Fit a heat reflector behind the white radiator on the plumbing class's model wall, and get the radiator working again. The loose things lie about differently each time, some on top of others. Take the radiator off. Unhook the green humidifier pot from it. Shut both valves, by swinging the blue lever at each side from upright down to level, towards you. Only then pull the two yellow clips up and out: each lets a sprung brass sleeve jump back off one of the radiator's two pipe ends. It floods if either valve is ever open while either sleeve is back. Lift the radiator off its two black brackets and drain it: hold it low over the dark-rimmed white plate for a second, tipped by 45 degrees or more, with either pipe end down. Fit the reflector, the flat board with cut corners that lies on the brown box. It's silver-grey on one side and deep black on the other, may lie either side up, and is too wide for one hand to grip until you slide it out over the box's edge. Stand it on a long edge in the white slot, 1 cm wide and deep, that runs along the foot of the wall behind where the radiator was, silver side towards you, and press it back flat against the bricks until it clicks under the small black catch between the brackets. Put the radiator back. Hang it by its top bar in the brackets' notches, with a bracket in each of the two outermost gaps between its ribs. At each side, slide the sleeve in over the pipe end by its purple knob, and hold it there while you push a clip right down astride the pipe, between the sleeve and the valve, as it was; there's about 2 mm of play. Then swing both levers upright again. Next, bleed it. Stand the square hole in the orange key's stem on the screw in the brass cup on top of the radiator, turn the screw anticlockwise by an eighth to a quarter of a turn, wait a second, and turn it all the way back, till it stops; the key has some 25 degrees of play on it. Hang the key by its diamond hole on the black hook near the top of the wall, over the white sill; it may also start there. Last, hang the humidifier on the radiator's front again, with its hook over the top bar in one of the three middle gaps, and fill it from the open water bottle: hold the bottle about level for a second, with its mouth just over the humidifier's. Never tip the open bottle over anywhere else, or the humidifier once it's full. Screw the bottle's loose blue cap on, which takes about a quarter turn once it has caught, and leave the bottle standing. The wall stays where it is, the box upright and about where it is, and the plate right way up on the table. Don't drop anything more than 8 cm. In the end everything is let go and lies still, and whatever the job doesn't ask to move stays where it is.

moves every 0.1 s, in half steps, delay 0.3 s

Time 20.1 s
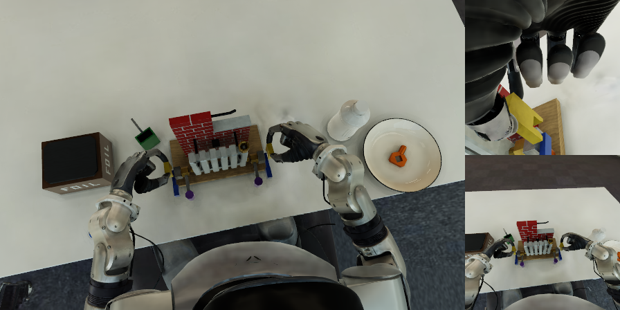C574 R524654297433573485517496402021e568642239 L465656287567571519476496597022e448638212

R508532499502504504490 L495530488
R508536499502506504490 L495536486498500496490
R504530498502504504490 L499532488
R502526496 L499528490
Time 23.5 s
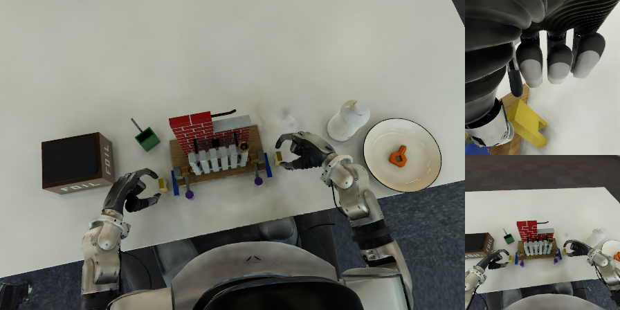C574 R530665297428568486515496401034e568642234 L457666279566573517476498597034e446635207

R441470489510496521500 L361438529455480557500
R454480496507496513500 L353450528453474556500
R476490500 L357472533455470557500
R488496499 L363490537455470557500
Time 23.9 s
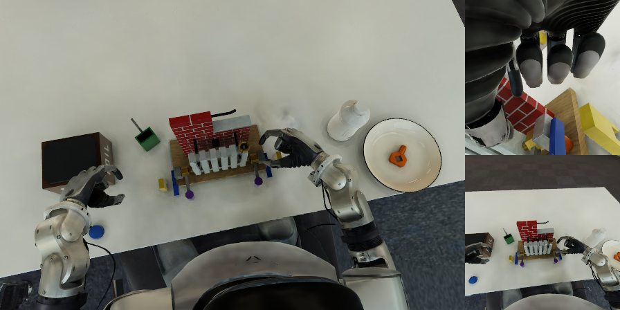C574 R519656296416552487519505402034e565644234 L440652278537593498475512596034e435623211

R496498500 L376514542460472551500
L384528543460472547500
L403540538465476539500
L413540535467480536500
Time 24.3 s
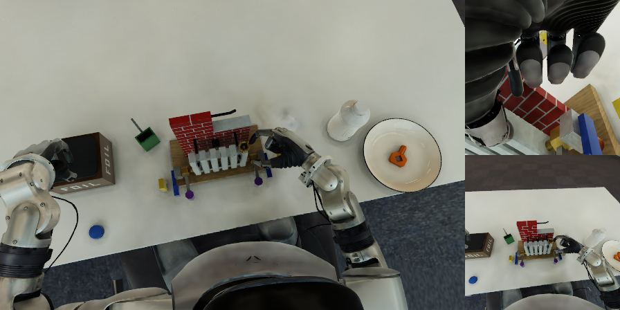C574 R515654296414549487519508402034e562645234 L418645286507597478457523588034e427612228

L428530526476484528500
L438518521482486523500
L457506505489490515500
L472498498495494510500
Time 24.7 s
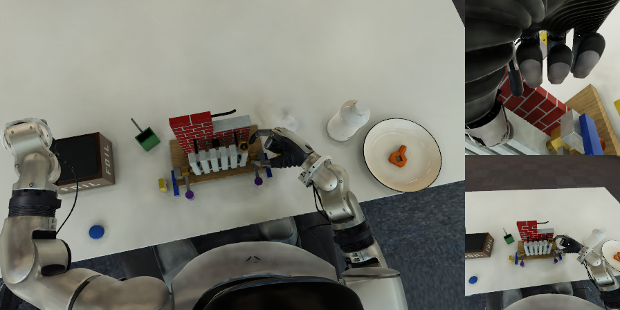C574 R514654296414549487520508402034e562645234 L405651296492592461444528578034e431613246

L482492497499498508500
L488490501502500506500
L488490499
L490488501
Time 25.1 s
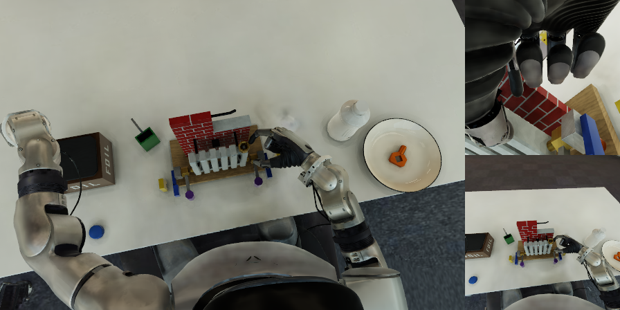C574 R514654296414549487520508402034e562645234 L400654298488589455439529574034e434613253

L492490501
L496492502
L498494502
L498496502
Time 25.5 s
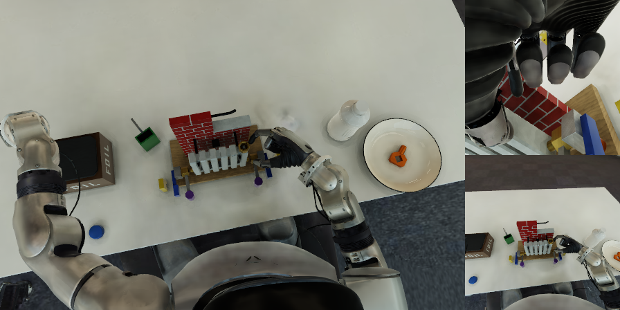C574 R514654296414549487520508402034e562645234 L399653297486588455438528574034e434613253

hold
hold
hold
hold
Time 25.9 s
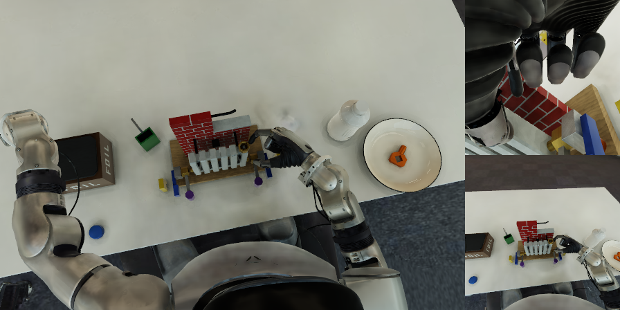C574 R514654296414549487520508402034e562645234 L398653297486588455438527574034e434612253

R484508497 L502514500
R470516496 L504528502
R468520495500500500496 L521524492
R474522498 L536516477
R484516499498502498476 L552504476
R492508499498502498477 L558498479
